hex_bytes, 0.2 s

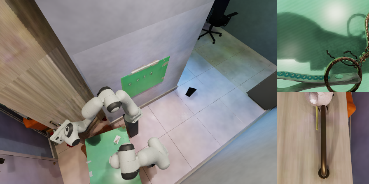R -722 1212 341, -82 27 50, -52 1 -85, 44. L -190 1603 117, 6 98 21, -99 4 11, 41. Camera 1671, 0 86 50, 100 0 0

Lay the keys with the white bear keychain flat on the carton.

8008008008008008006F08249567F98008008008B5
